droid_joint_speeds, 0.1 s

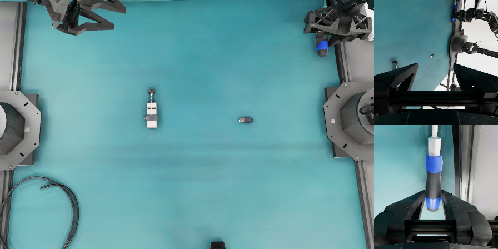R joints -72 -4 51 1 46 27, 218 -386 26, -6 0 -100, -15 -99 1, 25. L joints 50 -18 39 -63 46 -4, 186 137 231, 0 -83 -55, 1 -55 83, 63. Camera -153 -2 784, 20 -1 -98, -3 -100 0

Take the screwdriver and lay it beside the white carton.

[0.00, 0.08, 0.01, 0.00, -0.10, -0.01, 1.00, 0.00, 0.00, 0.00, 0.00, 0.00, 0.00, 0.00]
